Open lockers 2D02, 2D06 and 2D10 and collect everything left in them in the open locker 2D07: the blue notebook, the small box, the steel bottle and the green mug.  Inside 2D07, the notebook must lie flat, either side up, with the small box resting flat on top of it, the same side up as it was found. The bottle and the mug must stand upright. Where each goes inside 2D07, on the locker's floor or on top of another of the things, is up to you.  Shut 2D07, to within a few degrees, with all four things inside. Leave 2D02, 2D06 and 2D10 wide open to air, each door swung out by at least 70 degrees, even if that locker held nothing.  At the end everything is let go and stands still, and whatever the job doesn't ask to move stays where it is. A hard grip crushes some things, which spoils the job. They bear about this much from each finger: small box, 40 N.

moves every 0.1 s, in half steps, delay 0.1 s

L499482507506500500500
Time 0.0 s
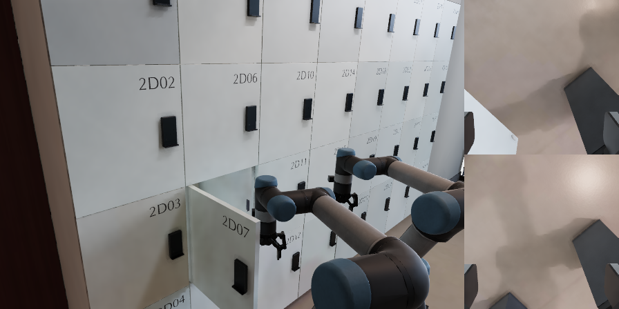C517 R625671571499600495600501497085 L531672490502600495600498498085

L496466516511502500500
L489426531523502500500
L483402540530502501500
L469374543541500501500
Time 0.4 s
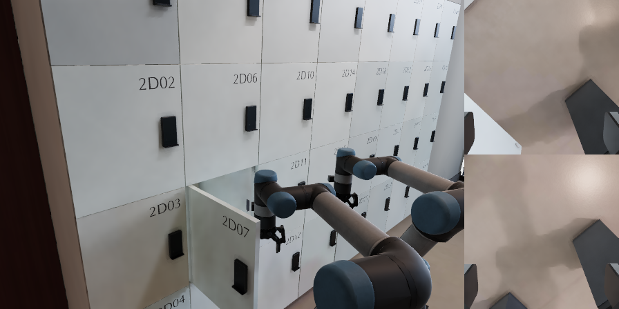C517 R625671571499600495600501497085 L530664494502600504600498497085

L461368540545498503500
L448364536550496504500
L444364531548494505500
L435366523547490507500
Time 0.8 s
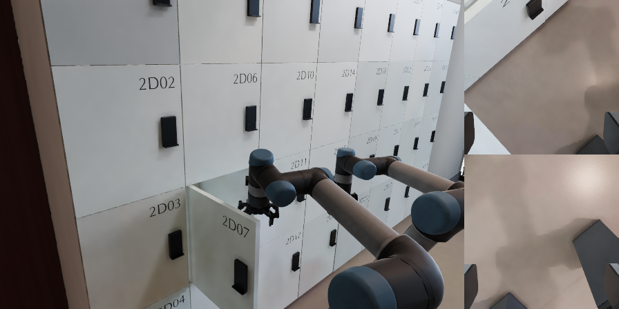C517 R625671571499600495600501497085 L523640502500595532600501498085

L429368517547488507500
L421374509545486508500
L415376501544484507500
L409380492542480505500
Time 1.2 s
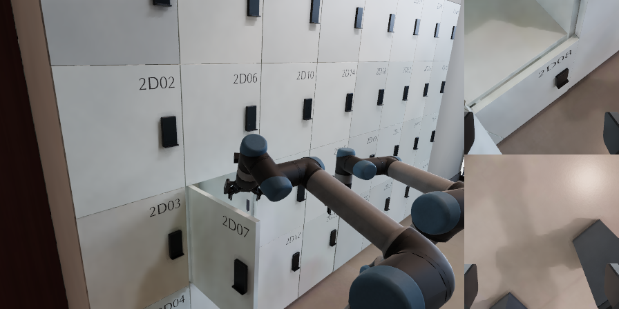C517 R625671571499600495600501497085 L510616505492581558600505506085

L405382488542478505500
L402386482541478507500
L404386478538478507500
L405388471538476507500
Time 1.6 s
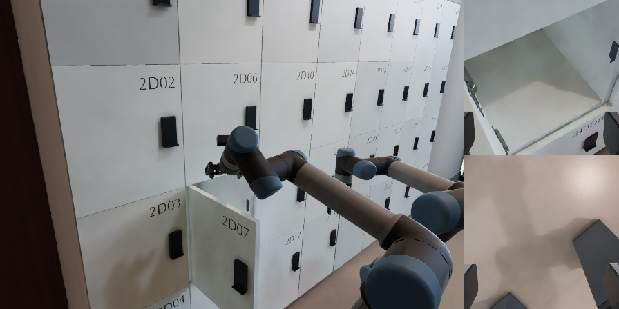C517 R625671571499600495600501497085 L493594502480563576598506521085

L405388468537476508500
L406388461538472510500
L408388457537470511500
L416394454535470510500
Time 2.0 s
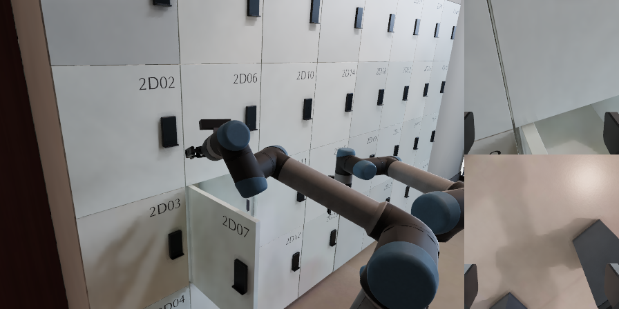C517 R625671571499600495600501497085 L476573496464541584593505537085

L422402454531472508500
L442426462525478505500
L457448472518484504500
L479478487507492501500
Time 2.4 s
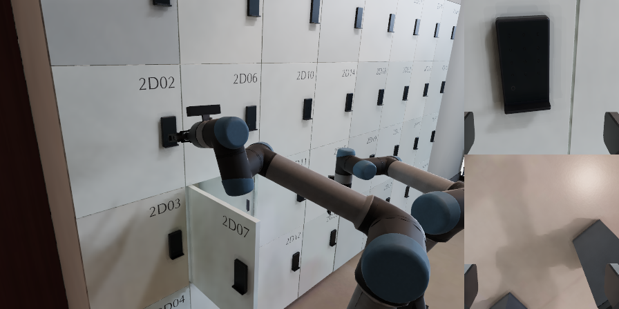C517 R625671571499600495600501497085 L463556489449523583585501552085

L489492494
L497504500
hold
L499504501
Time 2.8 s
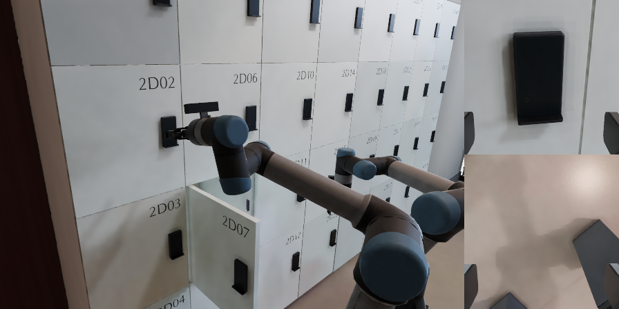C517 R625671571499600495600501497085 L462554487447521582584500554085

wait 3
L492510511499498499483
L485516524496494496483
L468530550491488492483
L459538567486486489500
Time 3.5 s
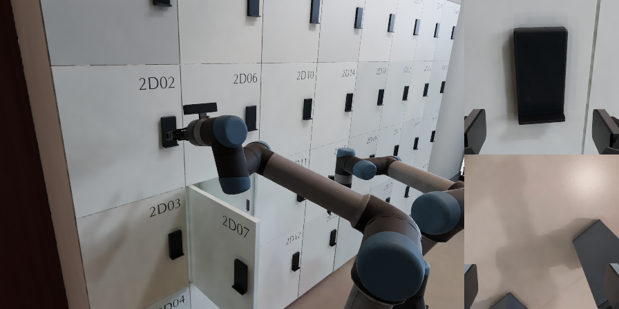C517 R625671571499600495600501497085 L460555490445523580583500556069

L455542574486486489500
L459536567487486490500
L465526553494492494500
L469518543497496497500
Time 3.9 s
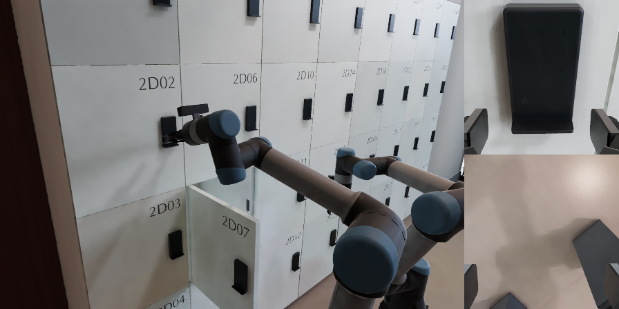C517 R625671571499600495600501497085 L452562502440533573577500563068

L478510528500500500494
L483506523500500500494
L492500511500500500494
L496498507
